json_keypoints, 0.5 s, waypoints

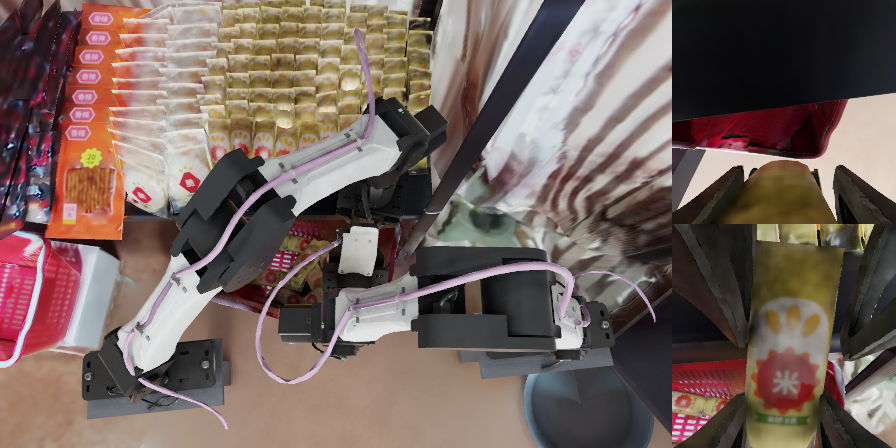R 174 -33 3, 83 -18 -53, -19 -98 4, 35. L 209 -47 26, -20 11 -97, -28 -96 -5, 46. Camera -25 25 840, 27 -3 -96, -10 -100 0
{"right": {"points": [75.1, -11.0, 67.5, 179.4, -5.9, 2.4, 168.8, -60.0, 4.6]}, "left": {"points": [232.8, -60.1, 143.1, 199.8, -78.5, 24.5, 218.3, -15.1, 27.9]}}

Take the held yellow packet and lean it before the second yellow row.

{"right": {"points": [75.1, -11.0, 67.6, 179.1, -7.2, 2.3, 169.1, -58.8, 4.6]}, "left": {"points": [233.3, -59.1, 143.1, 202.1, -75.9, 24.4, 219.0, -16.9, 27.5]}}
